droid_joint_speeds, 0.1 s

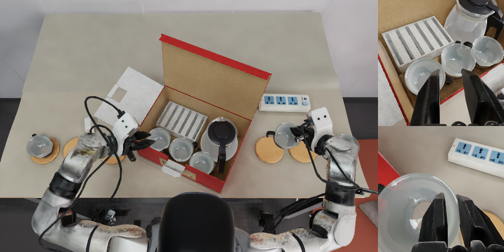R joints -35 -68 -3 11 36 59 50, 349 -273 147, 66 38 -64, 44 -89 -8, 10. L joints -27 81 -2 -16 -69 54 -41, 286 140 169, 42 -70 -57, -81 -58 12, 21. Camera -6 5 876, 43 4 -90, 6 -100 -1

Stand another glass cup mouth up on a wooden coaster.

[-0.02, 0.08, 0.05, 0.56, -0.25, -0.33, -0.03, 1.00, -0.85, -0.50, -0.81, 0.06, 0.59, -0.05, -0.38, 0.73]
